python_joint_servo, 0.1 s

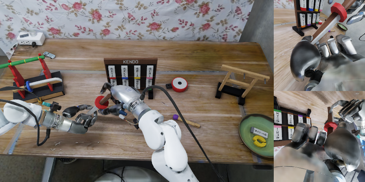R joints -64 -16 -33 -137 -62 -25 37, 442 93 218, 14 81 -57, -98 5 -17, 64, tips 23 -122 250, 24 -199 249, 29 -143 144, 51 -138 138, 63 -148 117. L joints 29 78 55 -105 165 25 46, 470 151 118, 77 -62 -13, -60 -65 -47, 10, tips -39 159 225, -39 180 226, -14 157 133, 6 160 130, 24 168 117. Camera 32 -28 877, 57 0 -82, -1 -100 0
right.servo_j([-1.117, -0.282, -0.570, -2.387, -1.087, -0.436, 0.645])
right.gripper.move(0.064)
right.move_thumb(0.023, -0.122, 0.250)
right.move_index(0.024, -0.199, 0.249)
right.move_middle(0.029, -0.143, 0.144)
right.move_ring(0.051, -0.138, 0.138)
right.move_little(0.063, -0.148, 0.117)
left.servo_j([0.507, 1.359, 0.969, -1.832, 2.873, 0.429, 0.809])
left.gripper.move(0.010)
left.move_thumb(-0.039, 0.159, 0.225)
left.move_index(-0.039, 0.180, 0.226)
left.move_middle(-0.014, 0.157, 0.133)
left.move_ring(0.006, 0.160, 0.130)
left.move_little(0.024, 0.168, 0.117)

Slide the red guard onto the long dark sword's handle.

right.servo_j([-1.117, -0.283, -0.568, -2.392, -1.088, -0.437, 0.648])
right.gripper.move(0.066)
right.move_thumb(0.024, -0.123, 0.250)
right.move_index(0.024, -0.198, 0.249)
left.servo_j([0.507, 1.358, 0.969, -1.827, 2.872, 0.430, 0.810])
left.gripper.move(0.000)
left.move_thumb(-0.039, 0.158, 0.226)
